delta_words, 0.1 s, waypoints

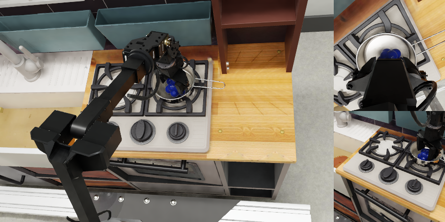R -130 664 372, 0 100 1, 78 1 -63, 45. Camera 717, -20 89 40, 98 22 0

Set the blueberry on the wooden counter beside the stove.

R right 9 up 47 near 6 cw 5 close 45
